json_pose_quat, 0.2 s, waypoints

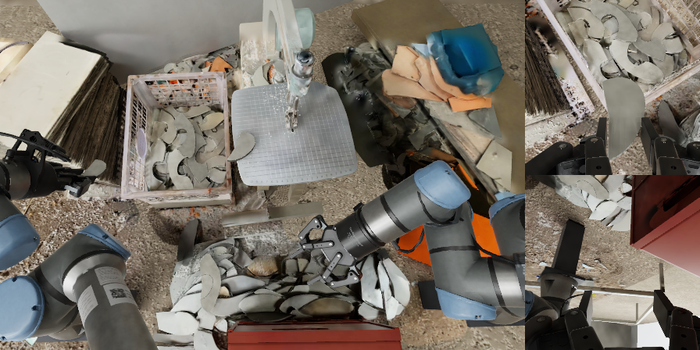R 60 -16 518, -33 66 -68, -85 -52 -10, 56. L 291 494 472, 41 -19 -89, -49 -87 -4, 32. Camera 1 81 1151, 39 -3 -92, -3 -100 2
{"right": {"position": [0.060, -0.016, 0.518], "rotation": [0.233, -0.809, 0.430, 0.327], "gripper": 0.056}, "left": {"position": [0.291, 0.494, 0.472], "rotation": [0.042, 0.939, -0.253, 0.228], "gripper": 0.032}}

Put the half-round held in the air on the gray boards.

{"left": {"position": [0.340, 0.553, 0.465], "rotation": [0.036, 0.944, -0.210, 0.252], "gripper": 0.000}}
